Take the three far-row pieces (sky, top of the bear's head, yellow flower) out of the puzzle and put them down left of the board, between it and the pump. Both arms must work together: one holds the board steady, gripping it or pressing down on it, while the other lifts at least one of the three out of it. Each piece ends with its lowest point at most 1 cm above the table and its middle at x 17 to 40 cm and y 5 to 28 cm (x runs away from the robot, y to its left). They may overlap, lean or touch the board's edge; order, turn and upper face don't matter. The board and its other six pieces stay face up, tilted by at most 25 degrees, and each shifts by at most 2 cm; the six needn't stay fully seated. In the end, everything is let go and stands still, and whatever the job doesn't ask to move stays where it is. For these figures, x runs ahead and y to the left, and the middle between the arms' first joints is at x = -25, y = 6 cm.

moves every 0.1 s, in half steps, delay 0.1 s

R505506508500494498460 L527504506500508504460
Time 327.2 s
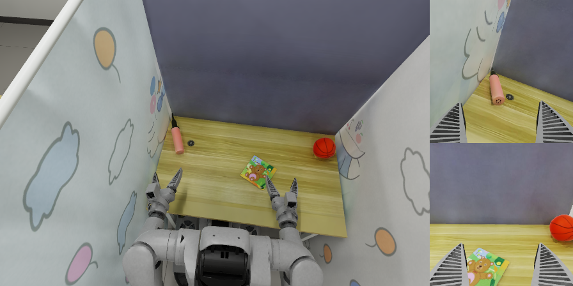C561 R586782360507535593600504491119e551743199 L455786370509537592594467504119e458741205

R509514515500490498460 L553508514499516506460
R510518521500488498460 L568510518499520508460e423532521
R510518523502488496473 L572510520499520508460e418536527
R510518525502488496481 L580512517501520508460
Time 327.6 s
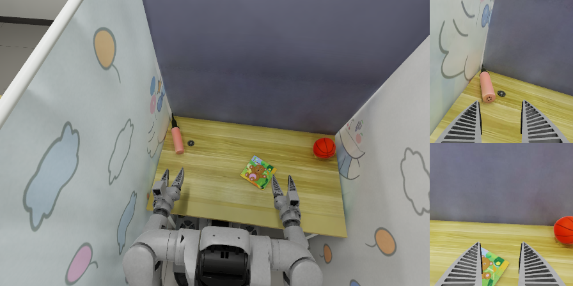C561 R588784362501536593600502498058e554748202 L465788372516538591596471495055e450746208

R512516525502488498500 L576512518501520508460
R508510517500492498500 L545508512501512506472
R508512517500492498500e535524515 L545506514499512506492
R510516519500490498500e542528519 L559510515499514506500
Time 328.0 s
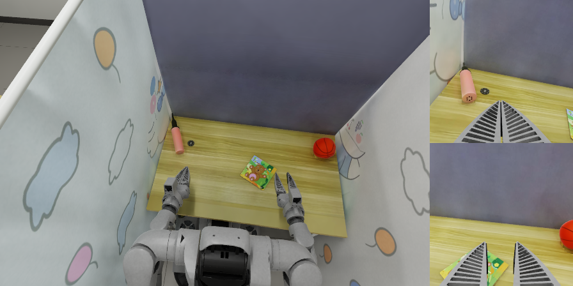C561 R590787366495535593600500505046e560756206 L478790375525539589596476484000e442753214

R510514517500492498500 L552504516500512504500
R508510519502492498500 L552508516501512506500
R510516521502490498500 L562512517499514508500
R512512521502492498500 L558510517501512506500
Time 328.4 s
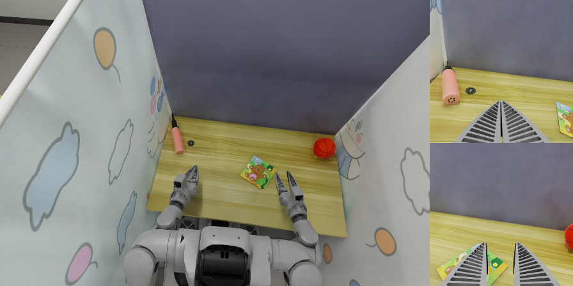C561 R591791369490536593599498511046e567760209 L490791378531541586595479475000e439761222

R512512521502492498500 L556508519501512506500
R512514521502492496500 L562510519501512506500
R512512521500492496500 L558508519501512506500
R512512521500492498500 L558510519501512506500
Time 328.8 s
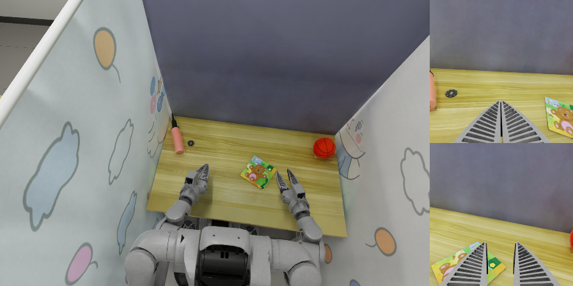C561 R593794373485535592598496517046e572764214 L502793381538542583593482467000e438769233

R512518523502490498500 L564510521501514506500
R512516521502492498500 L560510521501512506500
R512514521502492498500 L560510521501512508500
R510514523502492496500 L564510523501512508500
